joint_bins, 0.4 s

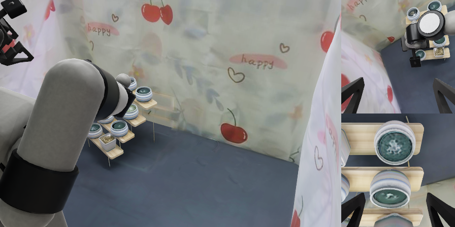R joints -48 -24 -63 -49 -63 -6 -79, 479 223 168, 26 -7 -96, 33 94 2, 77. L joints -152 100 -117 -134 89 56 7, 272 257 492, 76 2 -65, -31 -86 -39, 89. Camera -208 -458 818, 71 39 -58, 48 -88 0

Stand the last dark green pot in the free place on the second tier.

103 181 129 39 180 111 99 221 128 128 128 128 128 128 128 254
